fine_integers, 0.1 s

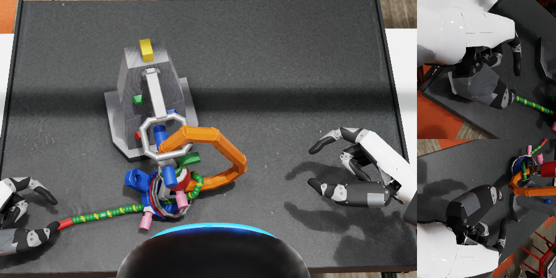R 292 -148 147, 11 93 -34, 99 -10 5, 35, tips 5 76 183, -5 127 180, -14 82 116, -32 84 115, -51 89 116. L 254 204 70, 16 -89 -43, -98 -18 0, 25, tips -3 -77 183, -12 -121 179, -21 -81 116, -38 -83 114, -56 -87 113. Camera 2 17 861, 42 -3 -91, -1 -100 3
29178,-14798,14724,-15349,-14349,-11294,3461,493,7573,18338,-522,12745,18020,-1446,8161,11597,-3200,8367,11496,-5064,8857,11609,25377,20431,7005,16907,-14027,10648,2525,-286,-7712,18279,-1225,-12073,17856,-2094,-8105,11586,-3773,-8263,11375,-5571,-8720,11266

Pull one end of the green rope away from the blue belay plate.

done
